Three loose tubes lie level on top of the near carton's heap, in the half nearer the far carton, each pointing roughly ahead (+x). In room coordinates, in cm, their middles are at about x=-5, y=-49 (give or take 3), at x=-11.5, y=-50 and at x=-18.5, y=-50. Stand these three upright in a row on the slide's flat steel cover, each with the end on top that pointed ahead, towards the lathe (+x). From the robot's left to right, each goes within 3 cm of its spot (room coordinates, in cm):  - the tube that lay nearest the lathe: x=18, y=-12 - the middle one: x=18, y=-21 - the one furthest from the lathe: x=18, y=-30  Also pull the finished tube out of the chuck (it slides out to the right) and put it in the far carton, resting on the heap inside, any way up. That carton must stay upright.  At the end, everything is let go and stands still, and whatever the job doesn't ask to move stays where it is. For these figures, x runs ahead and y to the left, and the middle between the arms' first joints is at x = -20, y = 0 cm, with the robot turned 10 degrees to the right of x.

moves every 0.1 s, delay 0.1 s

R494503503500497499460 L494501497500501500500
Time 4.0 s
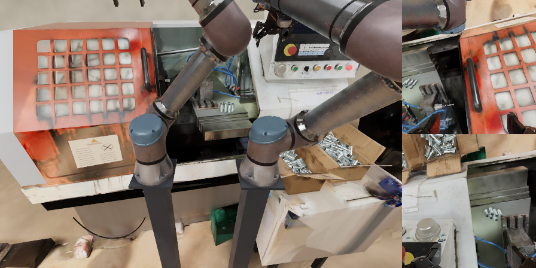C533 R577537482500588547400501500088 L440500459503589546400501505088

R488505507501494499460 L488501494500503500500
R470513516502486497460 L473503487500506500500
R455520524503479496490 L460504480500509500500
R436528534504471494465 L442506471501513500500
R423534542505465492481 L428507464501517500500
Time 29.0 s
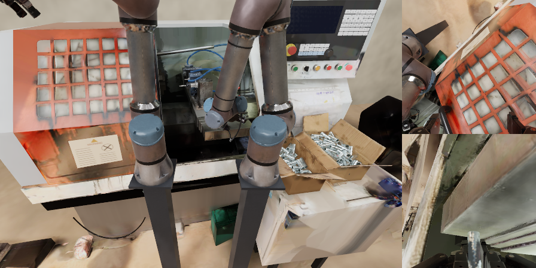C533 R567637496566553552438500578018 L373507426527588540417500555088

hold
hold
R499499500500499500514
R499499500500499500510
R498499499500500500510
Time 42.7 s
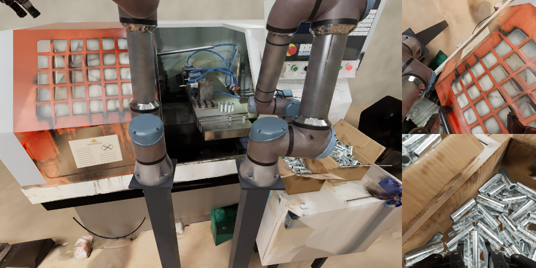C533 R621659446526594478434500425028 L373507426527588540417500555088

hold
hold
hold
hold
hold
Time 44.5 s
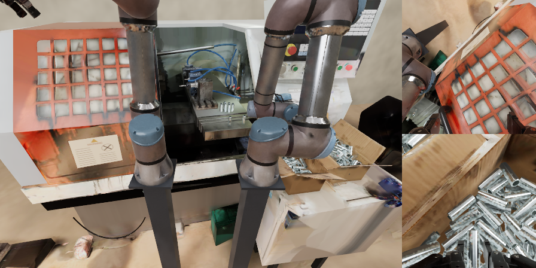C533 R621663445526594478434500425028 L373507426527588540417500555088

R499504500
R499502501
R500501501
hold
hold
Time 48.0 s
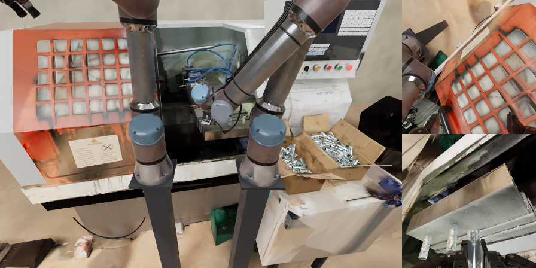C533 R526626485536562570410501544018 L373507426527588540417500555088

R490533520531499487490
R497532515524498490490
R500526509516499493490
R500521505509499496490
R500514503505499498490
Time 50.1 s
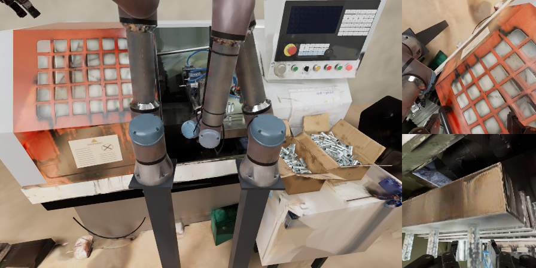C533 R522634488540540583410500543044 L373507426527588540417500555088

R486448470472500514500
R486447471470500514500
R488448473471500514500
R491457479476500512500
R493466484481500509500
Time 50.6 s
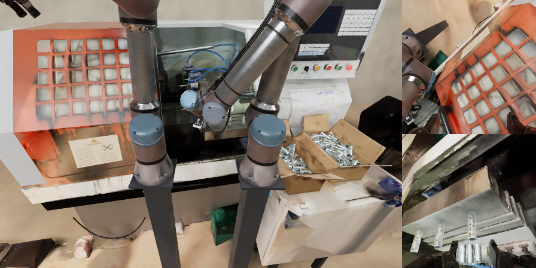C533 R519621480534563570410500544044 L373507426527588540417500555088

R496477490488500506500
R497486494492500504500
R499492497496500502500
R499495499
R499497500
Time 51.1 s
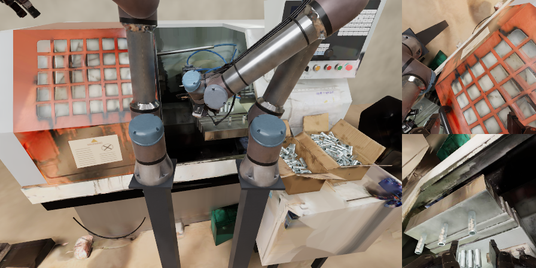C533 R517614477530574561410500543044 L373507426527588540417500555088

hold
hold
hold
hold
hold
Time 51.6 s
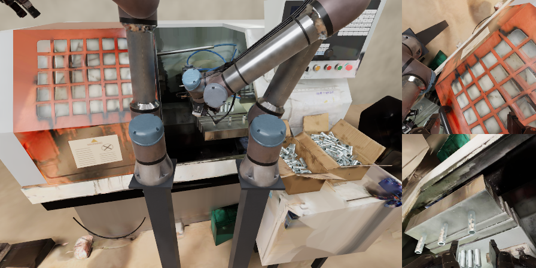C533 R517614477529574560410500543044 L373507426527588540417500555088

hold
hold
hold
hold
hold
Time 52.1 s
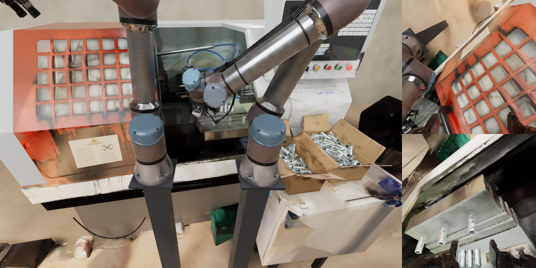C533 R517614477529574560410500543044 L373507426527588540417500555088

hold
hold
hold
hold
hold
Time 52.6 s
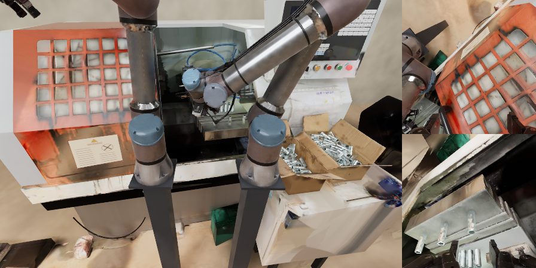C533 R517614477529574560410500544044 L373507426527588540417500555088

done
